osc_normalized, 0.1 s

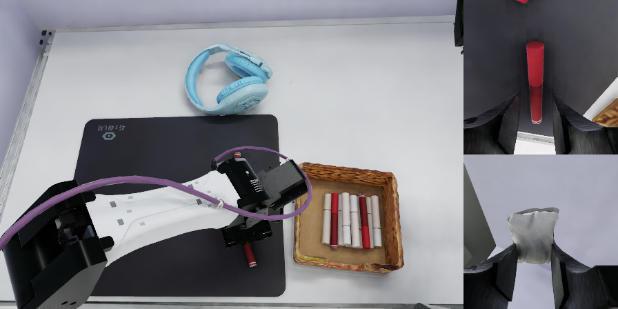R 417 -309 419, 93 3 37, 37 -7 -92, 37. L 183 -9 22, 18 7 -98, 29 -96 -2, 34. Camera 10 -17 737, 44 5 -89, 2 -100 -4

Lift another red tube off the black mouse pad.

[0.010, 0.008, -0.015, 0.001, 0.009, 0.011, 1.00, 0.004, 0.003, -0.003, -0.003, -0.006, 0.007, 0.38]
